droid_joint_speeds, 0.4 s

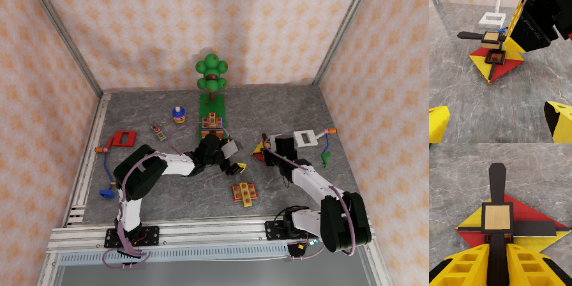R joints 9 66 28 -9 2 2, 301 -260 70, 67 8 -74, 12 -99 -1, 18. L joints -46 113 58 27 22 12, 289 -122 79, 25 -86 -44, -96 -28 -1, 92. Camera -175 4 956, 52 -3 -85, -5 -100 0

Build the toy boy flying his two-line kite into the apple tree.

[0.00, 0.00, 0.00, -0.01, 0.00, 0.00, 1.00, 0.00, 0.00, 0.00, 0.00, 0.00, 0.00, 0.00]
